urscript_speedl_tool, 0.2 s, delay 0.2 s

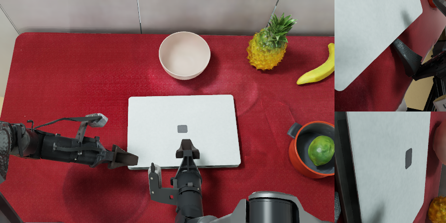R 48 897 221, -1 57 82, -3 -82 56, 100. L -106 865 215, 86 52 -2, 49 -83 -26, 100. Camera 961, 0 93 37, 100 0 0

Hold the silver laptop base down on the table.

speedl(in_tool([-0.002, -0.001, 0.001, 0.00, 0.00, 0.00]), a=5) # right
rq_move(0) # right
speedl(in_tool([0.000, 0.000, 0.000, 0.00, 0.00, 0.00]), a=5) # left
rq_move(0) # left
